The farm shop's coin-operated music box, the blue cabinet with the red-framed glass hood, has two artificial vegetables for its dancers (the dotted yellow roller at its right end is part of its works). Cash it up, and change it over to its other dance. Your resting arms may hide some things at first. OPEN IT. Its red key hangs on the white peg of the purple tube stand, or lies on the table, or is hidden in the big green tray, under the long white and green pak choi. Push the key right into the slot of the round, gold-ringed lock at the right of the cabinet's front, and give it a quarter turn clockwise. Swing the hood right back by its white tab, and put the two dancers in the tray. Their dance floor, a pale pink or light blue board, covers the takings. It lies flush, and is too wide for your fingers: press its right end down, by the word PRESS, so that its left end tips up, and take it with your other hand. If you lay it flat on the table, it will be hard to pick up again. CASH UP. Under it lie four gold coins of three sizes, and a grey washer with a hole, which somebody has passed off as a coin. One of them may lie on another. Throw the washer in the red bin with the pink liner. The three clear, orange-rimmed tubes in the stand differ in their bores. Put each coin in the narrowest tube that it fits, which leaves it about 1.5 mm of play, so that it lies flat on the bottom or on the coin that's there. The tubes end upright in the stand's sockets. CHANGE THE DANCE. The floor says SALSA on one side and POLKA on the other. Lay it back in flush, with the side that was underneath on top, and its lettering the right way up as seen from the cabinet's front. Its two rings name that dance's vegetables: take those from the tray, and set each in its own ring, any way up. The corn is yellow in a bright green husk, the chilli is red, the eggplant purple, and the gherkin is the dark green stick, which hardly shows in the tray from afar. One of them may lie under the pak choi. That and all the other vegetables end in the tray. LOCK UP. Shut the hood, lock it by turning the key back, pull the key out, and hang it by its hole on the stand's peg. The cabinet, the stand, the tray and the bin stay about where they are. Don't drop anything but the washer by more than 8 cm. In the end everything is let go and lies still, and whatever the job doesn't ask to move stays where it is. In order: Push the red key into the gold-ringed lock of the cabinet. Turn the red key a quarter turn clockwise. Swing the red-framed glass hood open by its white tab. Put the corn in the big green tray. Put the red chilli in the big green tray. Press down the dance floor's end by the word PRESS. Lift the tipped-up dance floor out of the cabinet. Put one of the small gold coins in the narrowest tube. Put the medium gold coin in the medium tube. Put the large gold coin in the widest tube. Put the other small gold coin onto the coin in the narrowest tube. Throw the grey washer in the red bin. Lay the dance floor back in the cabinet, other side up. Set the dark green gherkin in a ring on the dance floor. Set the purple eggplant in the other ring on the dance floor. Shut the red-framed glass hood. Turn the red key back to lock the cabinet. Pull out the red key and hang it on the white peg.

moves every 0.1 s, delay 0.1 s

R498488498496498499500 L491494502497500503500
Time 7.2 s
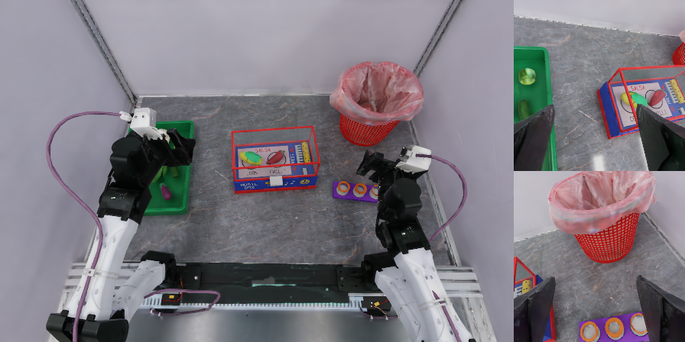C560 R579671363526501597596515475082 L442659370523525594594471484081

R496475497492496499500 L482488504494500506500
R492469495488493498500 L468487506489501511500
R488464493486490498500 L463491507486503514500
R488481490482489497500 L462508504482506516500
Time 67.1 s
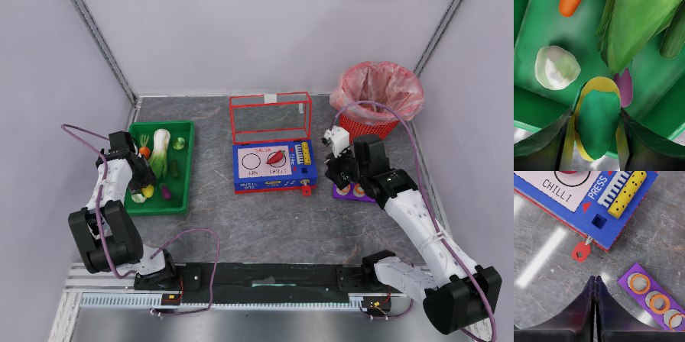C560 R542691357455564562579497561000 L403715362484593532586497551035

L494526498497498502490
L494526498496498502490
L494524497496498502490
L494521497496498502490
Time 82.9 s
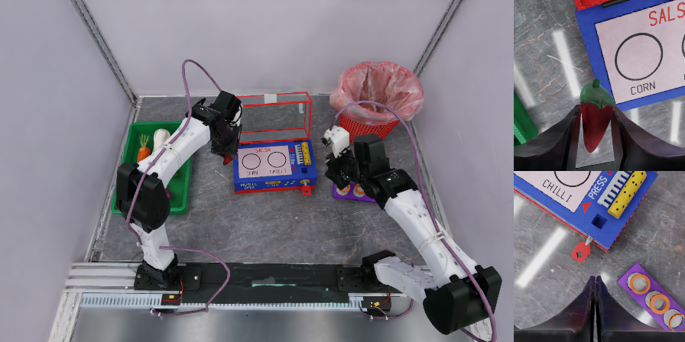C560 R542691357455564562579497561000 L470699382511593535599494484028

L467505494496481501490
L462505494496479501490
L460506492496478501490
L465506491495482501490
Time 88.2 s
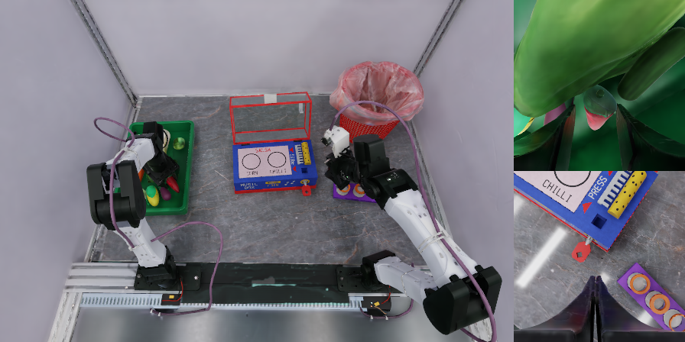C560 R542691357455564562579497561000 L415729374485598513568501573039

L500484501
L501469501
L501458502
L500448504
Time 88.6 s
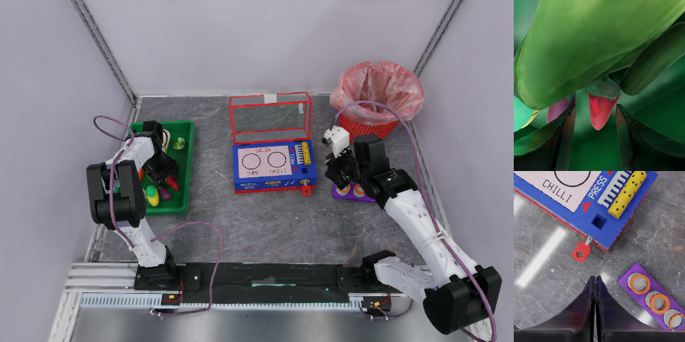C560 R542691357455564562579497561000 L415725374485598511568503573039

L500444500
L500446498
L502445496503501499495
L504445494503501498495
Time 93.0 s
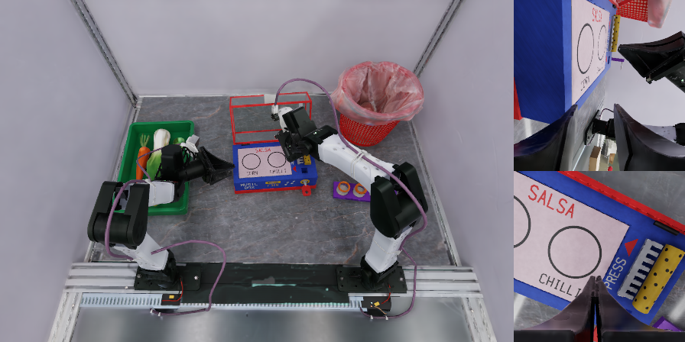C560 R516709384472580553587498549000 L473706374583528548527404509035

R501510497498502498500 L504491499507503499500
R501506498 L503492499506503499500
R501502499 L503494498505502499500
L502496497503502499500
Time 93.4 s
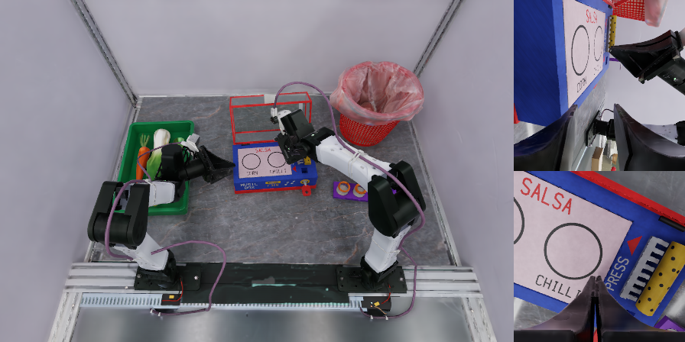C560 R516711383475582552588498547000 L474704374583526549527404505035

L501498497
L501499497
L500499498
hold
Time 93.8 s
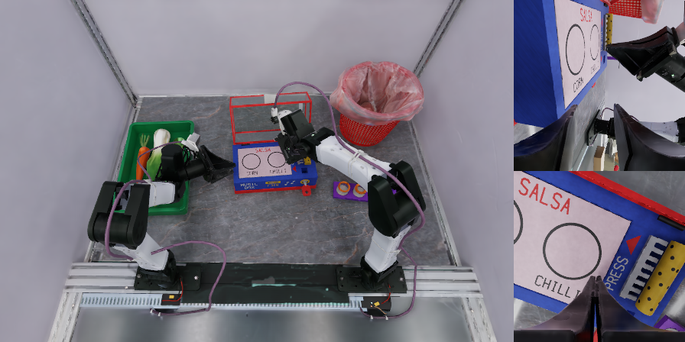C560 R516712383475582552588498547000 L474704374584524548526404503035

hold
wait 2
R499504499
R499508499498499499500
R499508499
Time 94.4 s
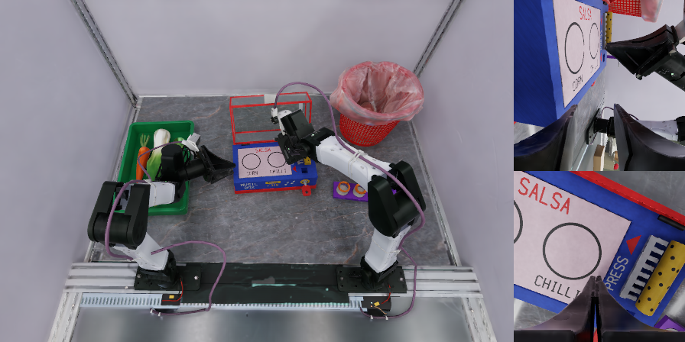C560 R516712383475582551588498547000 L475704373585524548526403503035

R498509500
R498510500498499499500
R498511500
R498513500497499499500
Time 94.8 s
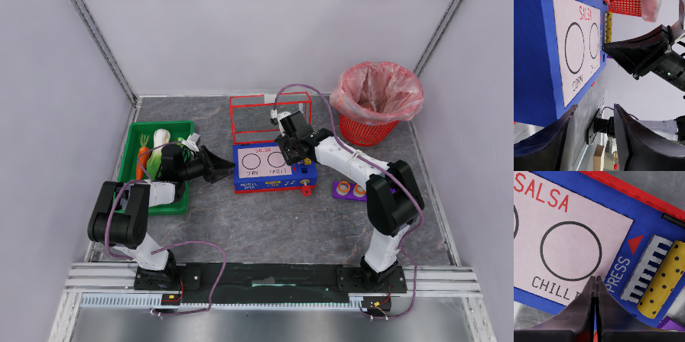C560 R516714383475583551588497547000 L475704373585524548526403503035

R497513500497499499500
R497514500497499499500
R497511500
R497507500
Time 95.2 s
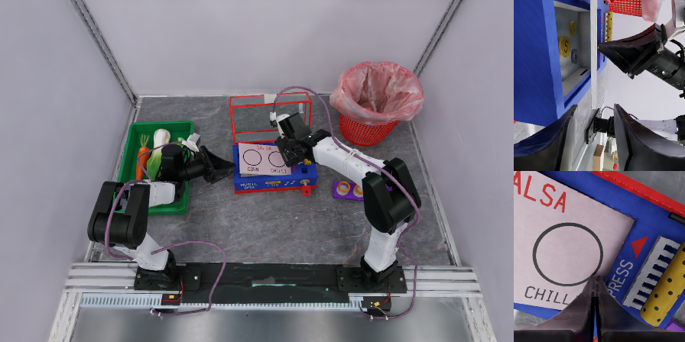C560 R516716383476584549588497547000 L475704373585524548526404503035

R497507500
R497507500
R497507500
R497507500
R497507500
R497506500
R497506500
R497506500 L505501503
R497506500 L510502505
R497506500 L514503507
R497506500 L517504510
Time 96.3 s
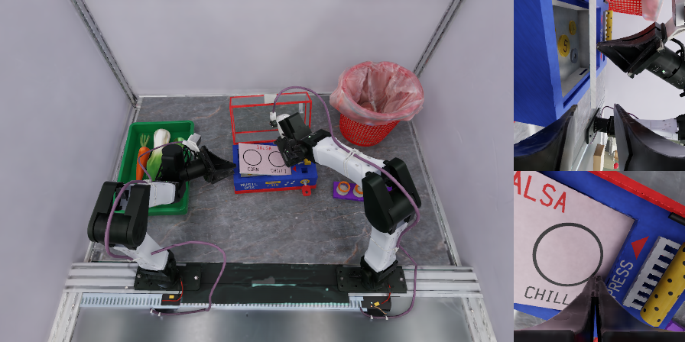C560 R516716383476584549588497547000 L476704373585525547526404503035

R497506500 L516504513
R497506500 L514502516
R497506500 L512498517502497499500
R497506500 L511497518502497499500
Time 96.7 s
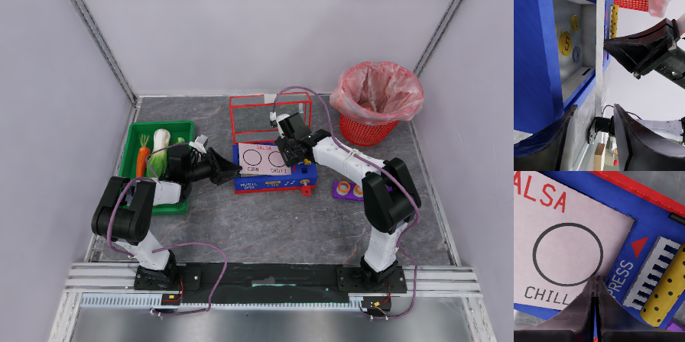C560 R516716383476584549588497547000 L480706373585526545527404504035

R498506500 L510499517502498499500
R497506500 L510500516502498499500
R497506500 L509501515501498499500
R497506500 L507499513501498498500
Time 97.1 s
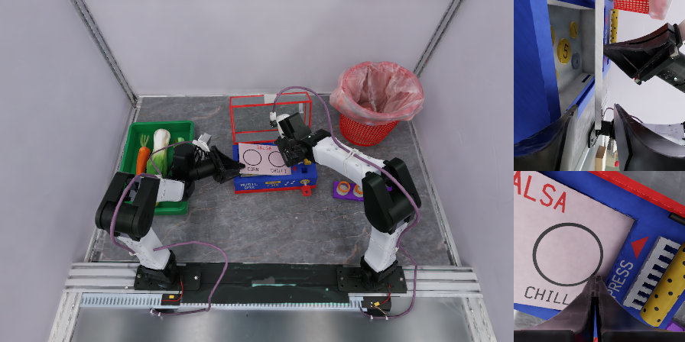C560 R516716383476584549588497547000 L482707375585526545528404503035

R497506500 L506497512502498498500
R498506500 L504496511502498498500
R497506500 L504496511502498499500
R497506500 L504497510501498499465
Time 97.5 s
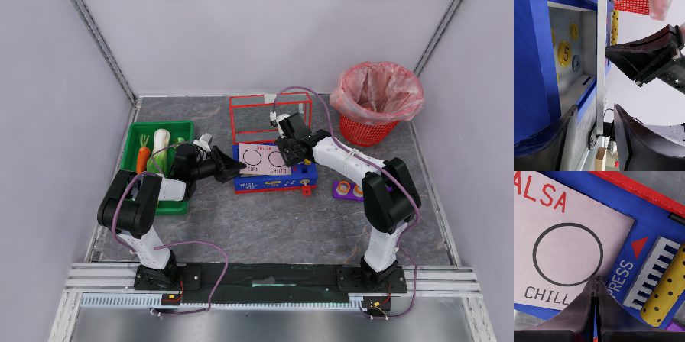C560 R516716383476584549588497547000 L483708375585526546527404503035

R498506500 L504497510501498499465
R497506500 L503497509501498499479
R498507499 L502499506501499499495
R498506500 L502499506501499500495
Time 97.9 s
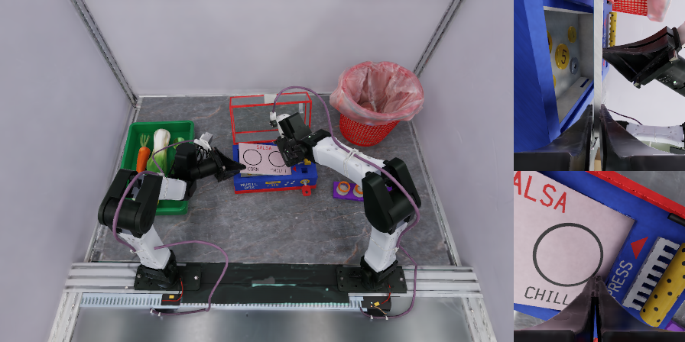C560 R516716383477584549588497547000 L483707376585525546526404503006

R498506500 L503498506501499500495
R498506500 L503498506
R498506500 L502498506
R498506500 L502498506
R498506500 L502498506
R498506500 L503498506
R498506500 L503498506
R498506500 L502498506
R498506500 L502498506
R498491499 L500499504
R498476499 L497500501
R498474499 L497500501
R504463497499500500540 L497500501
R512455495500501500540 L497500502
R525462488500501500540 L496496502
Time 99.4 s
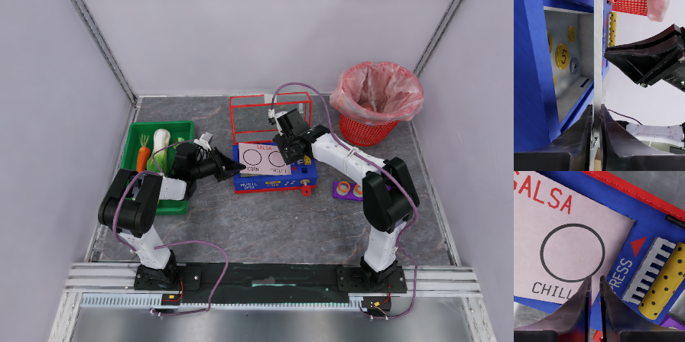C560 R516713382478586547588497548038 L483707376585525546526404503006

R535467483501501501522 L494491501
R539471481503500502518 L493486501
R541478481502500501510 L494482500
R528484487 L492475501
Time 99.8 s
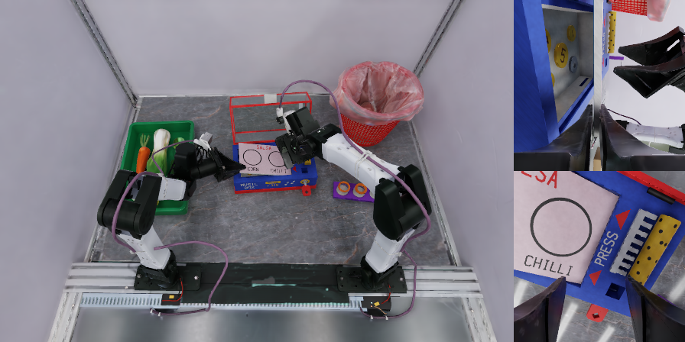C560 R524708378478586547589498546060 L483706375585525546527404503006

R516487492 L492472502
R509488495501497501500 L490466501501498500495
R508488495 L489462499
R508487496 L485459496499496500495
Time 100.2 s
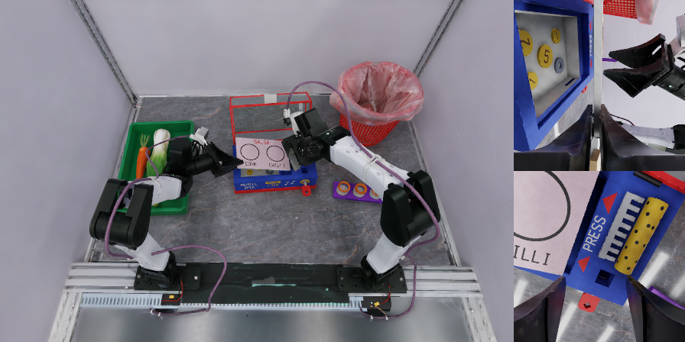C560 R526708376478586547589498546060 L481698376585524548526404503006

R508488497 L482457495497494500495
R505490498 L483464494496494501495
R502496499 L475471492494489501495
R501501499 L468478490491484501495
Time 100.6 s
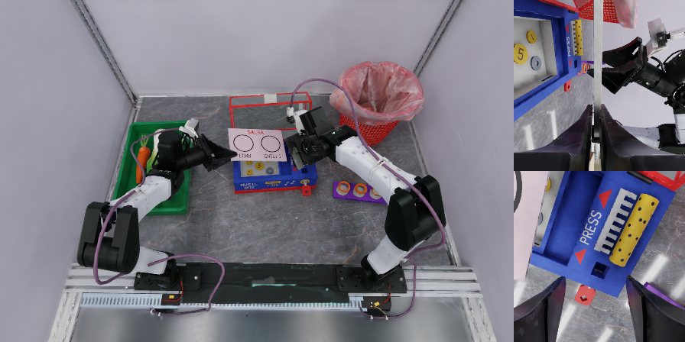C560 R528704376476585548588498548060 L477683375582523553526403501006

R500502500 L467485491490483501495
L464487489490481501495
L462492488488480501495
L466497490487482500495
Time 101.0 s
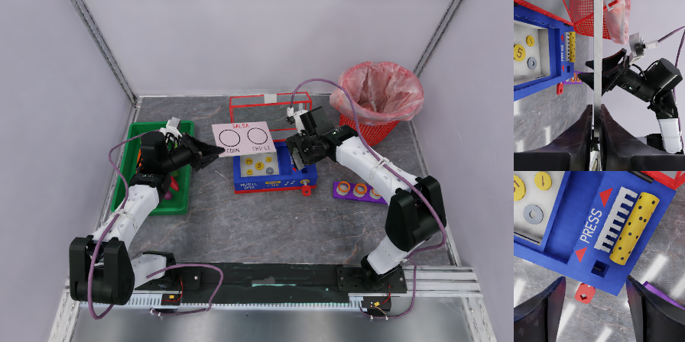C560 R528704375476585547588498548060 L468676372573524563526404507006

L464495488488480500495
L463492488488480500495
L466492489489482500495
R489496500501501500500 L463487489490480500495
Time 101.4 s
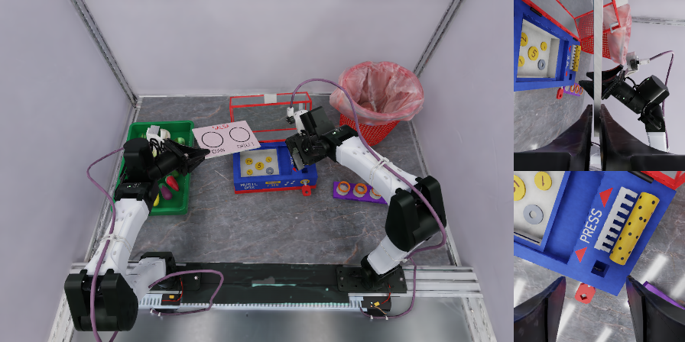C560 R528704375476585547588498548060 L457672369560530574523405519006

R477490500 L463485488490480500495
R474488500 L467489489490482500495
R462485502502503501500 L467496488491482500495
R457484504502505501500 L468505488490482499495
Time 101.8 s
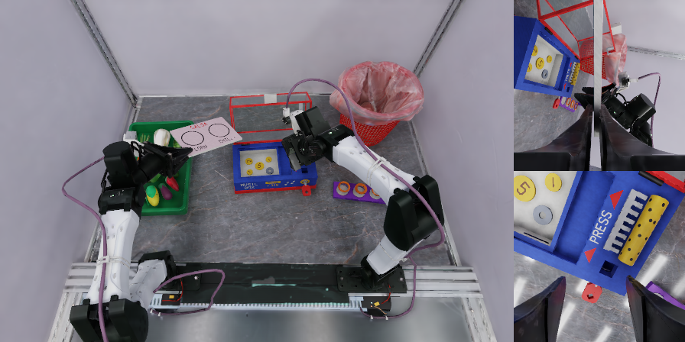C560 R523702374475585547587498549060 L446665366544534583520406528006

R455485504502506501500 L467511488490482499495
R454494504502507501500 L470509489491484499495
R460503503502507501500 L476508491493487499495
R465508503502507500500 L481507492494490499495
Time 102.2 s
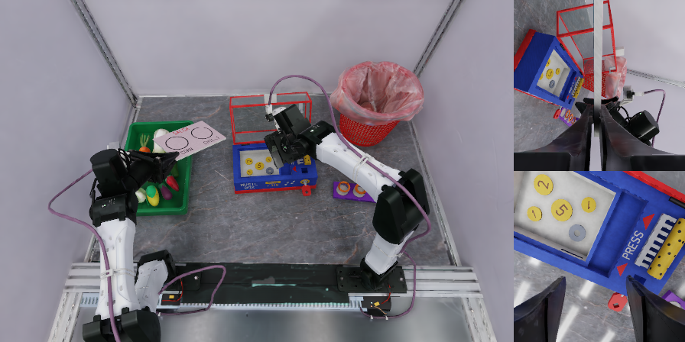C560 R510701374476584548588498548060 L437667363530540587514408537006

R469507505503507501500 L485504494495491500495
R475499509504506502500 L489502495497494500495
R477495510505505503500 L493501497498496500495
R477494511506504503500 L495499498499497500495
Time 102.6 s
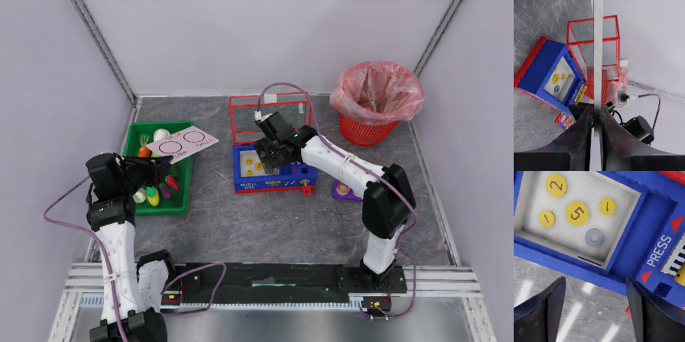C560 R505705373479586547589498545060 L434669361525543587512410541006

R477496510506504503500 L497498499
R476498508505503503500 L497498499
R478497508505503503500 L497498499
R478495509505503503500 L498497499
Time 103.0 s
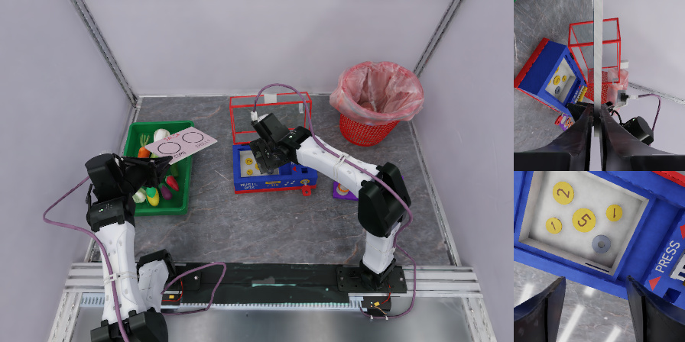C560 R501707374479585548590498544060 L433669361524543587511410542006

R479495509505503503500 L498497499
R478495509505503503500 L499498500
R482495508505503503500
R484494508505503502500
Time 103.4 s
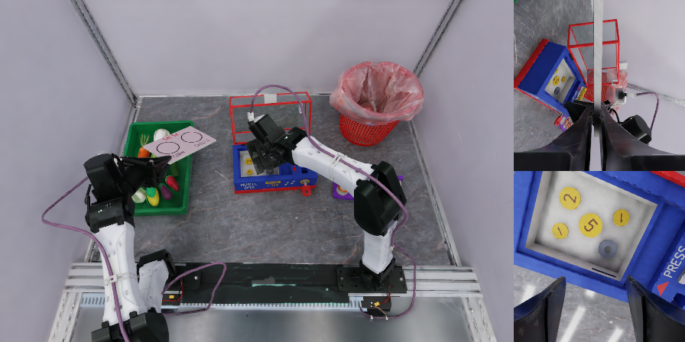C560 R499708374479585548590498543060 L433668361523543587511410541006

R486492508505503502500
R487492508505502502500
R487492507504502502500
R488493506504502502500
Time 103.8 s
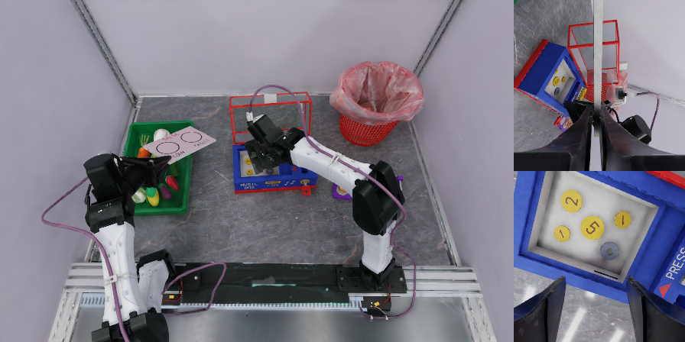C560 R498707375479585549591497542060 L433668361523543587511410542006

R489494506503502502500
R494497504502501502500
R498499503
hold
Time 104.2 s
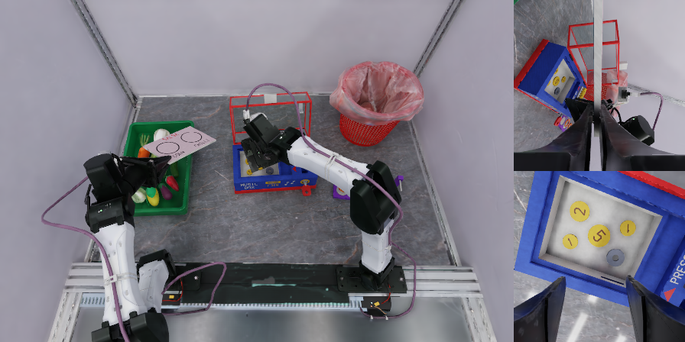C560 R495706376478583552591498541060 L433668361523543587511410542006

hold
hold
hold
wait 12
R488490501496498497471
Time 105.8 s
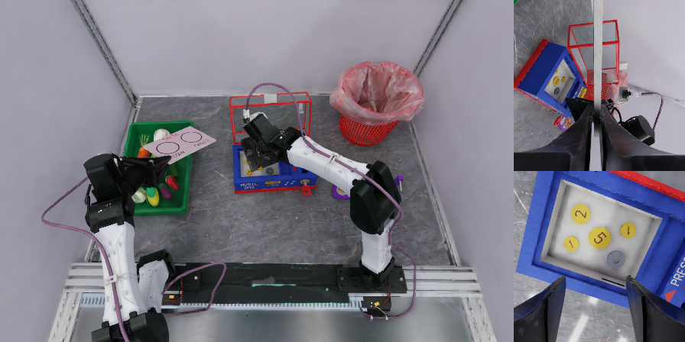C560 R495706376478582552591498541060 L433668361523543587511410542006

R476480503492496496471
R471494505490496495479
R475514499490495495500
R488535488488496492500
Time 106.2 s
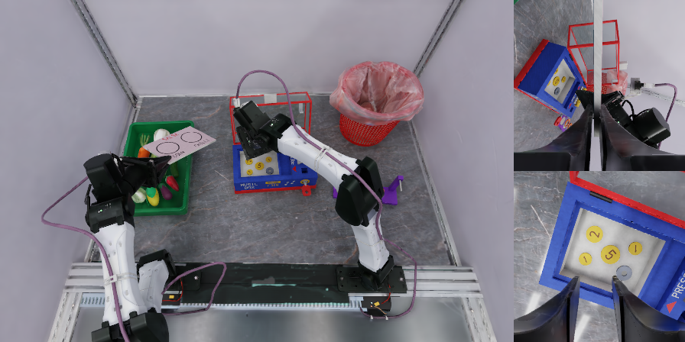C560 R487701381477583551590499543032 L433668361523543587511410542006

R492536488489496492500
R493525493493497496500
R494514495497498499500
R495508496
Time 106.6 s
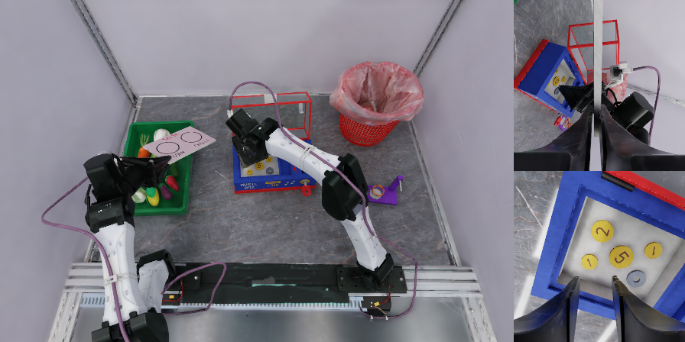C560 R486712379482589541589497545032 L433668361523543587511410542006

R495510497
R496513496
R497514495
R497514495
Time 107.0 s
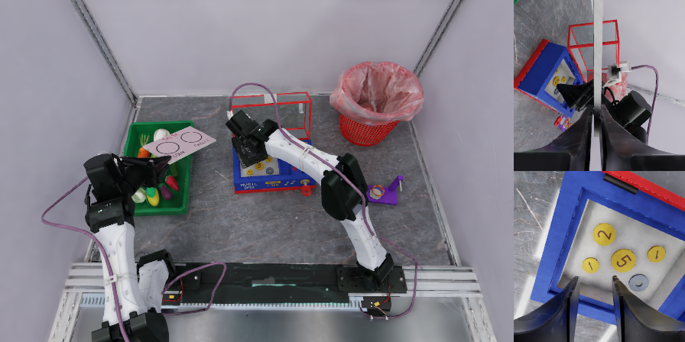C560 R485714379481589542589498545032 L433668361523543587511410542006

R497515495
R496512496
R496509496
R497507496
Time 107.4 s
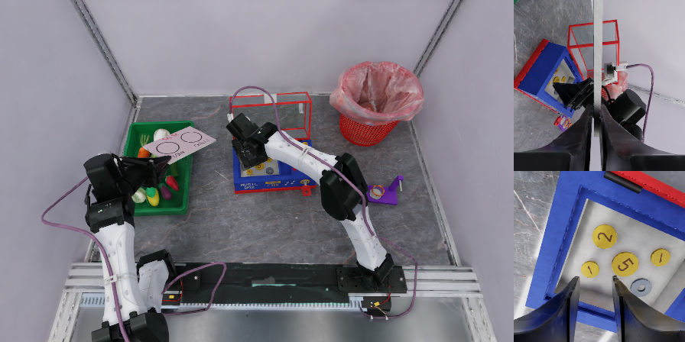C560 R485716380481589542589498545032 L433668361523543587511410542006

R497507495
R498507494
R498507494498499498500
R499507494
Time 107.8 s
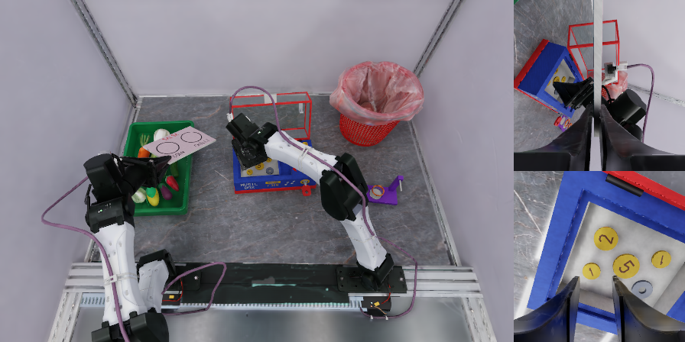C560 R484716379480589542589498546032 L433668361523543587511410542006

R500507496
R501505498
R502503499
R502501499
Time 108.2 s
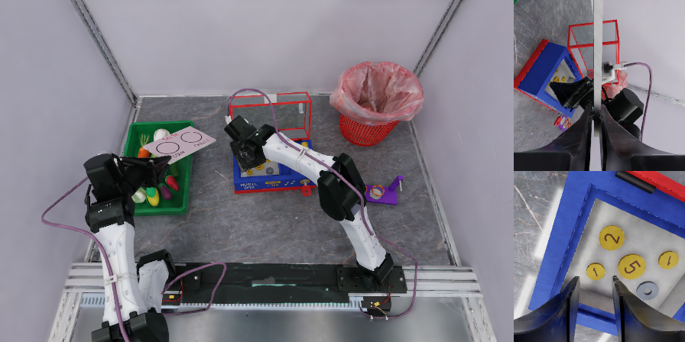C560 R484718378481589541589498546032 L433668361523543587511410542006

R502499499
R502498500
R501498500
R501498500
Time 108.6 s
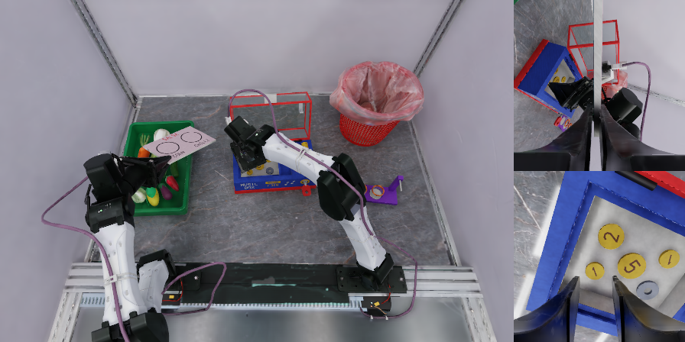C560 R484719378482590540589497546032 L433668361523543587511410541006

R500498501
R500498501
R500498501
R500498501
R500497501
R500498501
R500498501
R500498501
R500498501
R500498501
R500498501
R500501502
R500505503499500501500
R500505503
R499508502
R498511501499500500500
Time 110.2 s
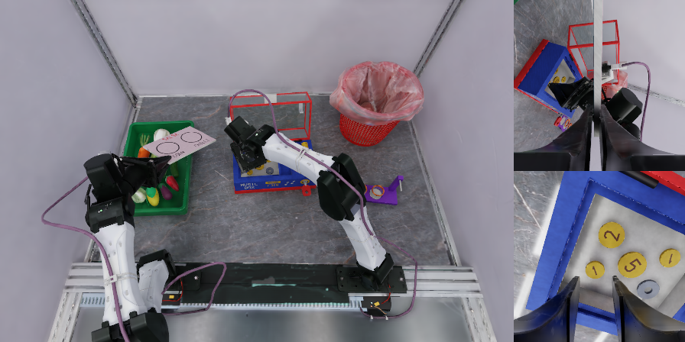C560 R484719378482590540588498547032 L433668361523543587511410542006

R498512502
R498515502498500499500
R498518502
R498518501
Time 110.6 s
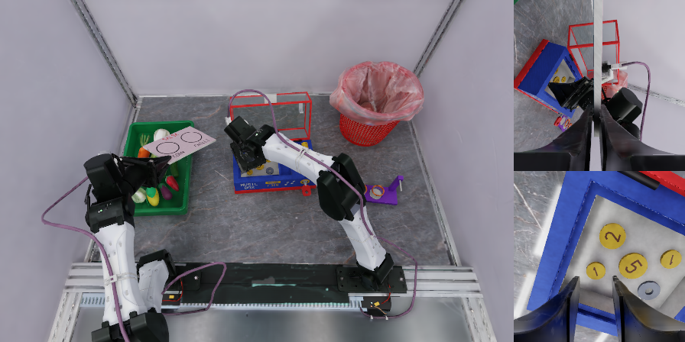C560 R484719378482590539588498547032 L433668361523543587511410542006

R498514502
R498509502
R498508502
R498508502
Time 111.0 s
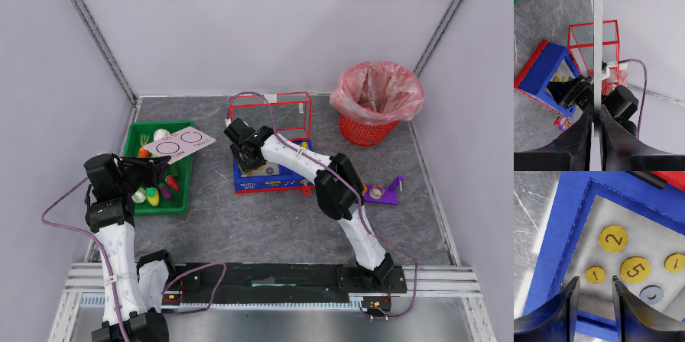C560 R484721378482591539588497547032 L433668361523543587511410542006

R498508501
R499508501
R500507501
R500504500
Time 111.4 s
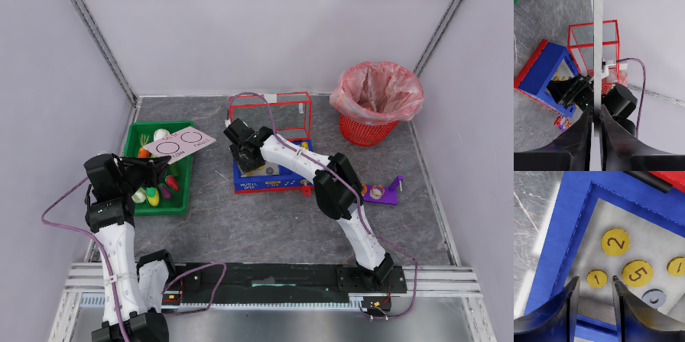C560 R483723378482591538588498547032 L433668361523543587511410542006

R501502500
hold
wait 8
R501500500
R501500500499500499483
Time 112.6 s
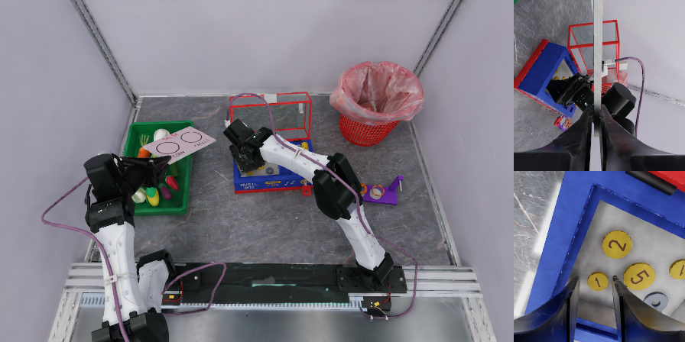C560 R483723378482591538588498547032 L433668361523543587511410542006

R501500500499500499483
R501500499499500499488
R501500499499500500494
R501500499499500500494
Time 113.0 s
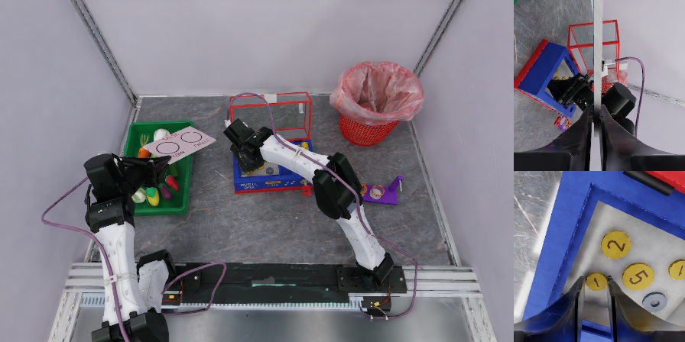C560 R483723378482591538588498547021 L433668361523543587511410542006

R501500499499500500494
R501478499499500499504
R501457498
R502439499
R503428500
R519443496500499500500
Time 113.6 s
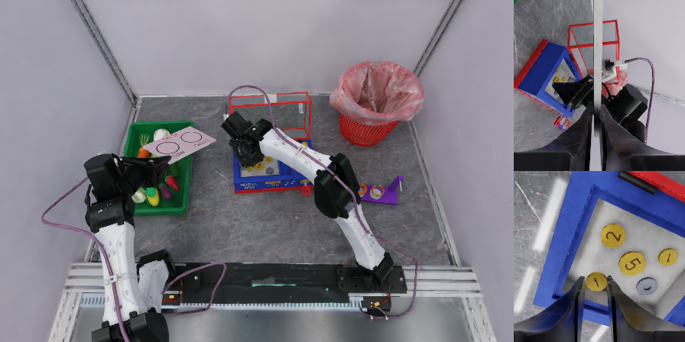C560 R483710379482591538588498547021 L433668361523543587511410542006

R535464491497499497500
R546480488494498495500
R551478488496497497500
R548471489499496500500
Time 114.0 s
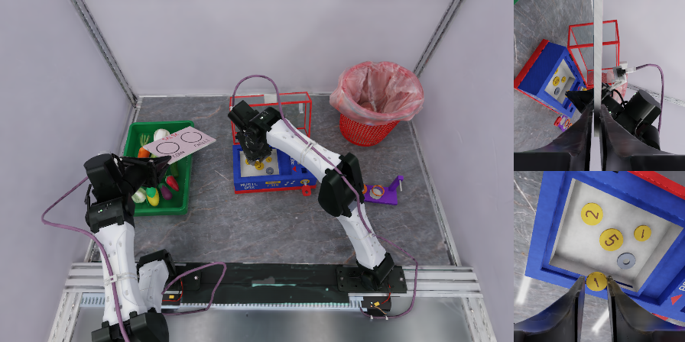C560 R494708377488595530589497545021 L433668361523543587511410542006

R546471489501495501500
R531473493503494502500
R530480494503494502500
R532485495502493502500
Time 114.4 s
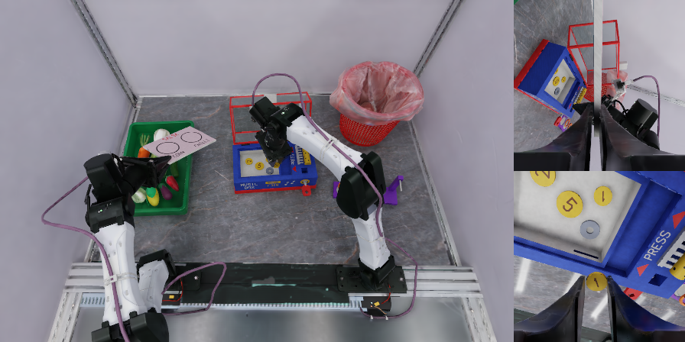C560 R508705374490596526589497545021 L433668361523543587511410542006

R540488493501494501500
R532483498503494502500
R531482499504494503500
R531485498504493502500
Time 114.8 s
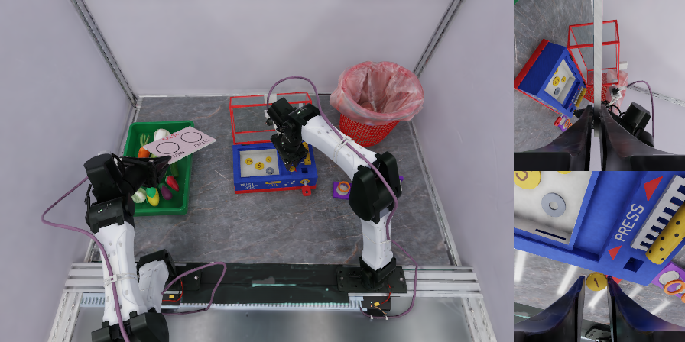C560 R520706372493597521589497546021 L433668361523543587511410542006

R537490494502493501500
R531489497503494501500
R531490498503494502500
R531491497503493502500
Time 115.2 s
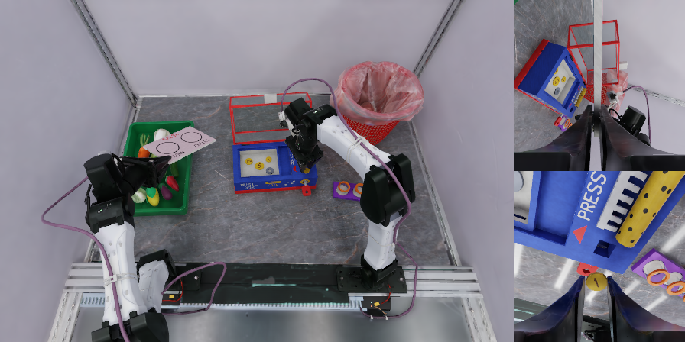C560 R532708370494598517588497547021 L433668361523543587511410542006

R538494494502493501500
R531492497503493501500
R530494497504493501500
R530497497503492501500
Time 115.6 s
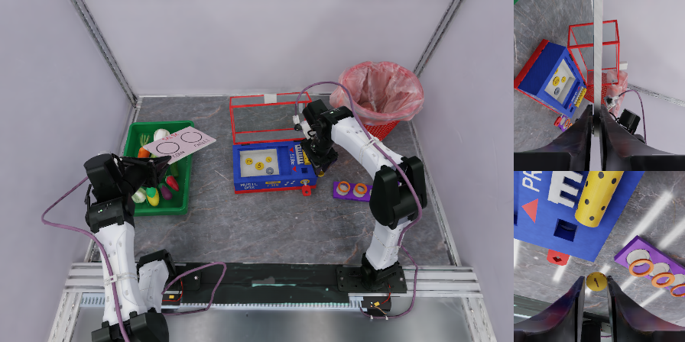C560 R542710367495599513588498547021 L433668361523543587511410542006

R537500495502493500500
R531497498503494500500
R531498498503493500500
R531499498503492500500
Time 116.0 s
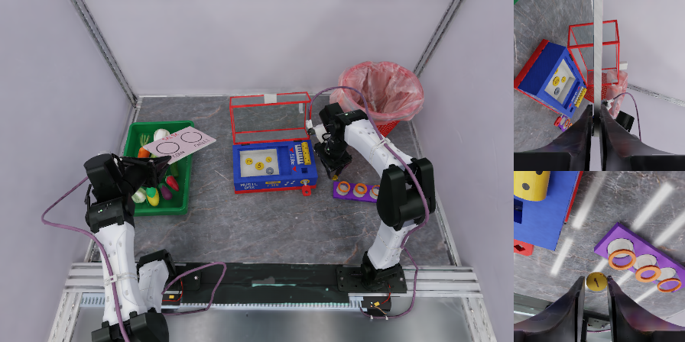C560 R554713365497600508588499548021 L433668361523543587511410542006

R537501496502492500500
R531499498503493500500
R531499498503493500500
R528498498504492500500
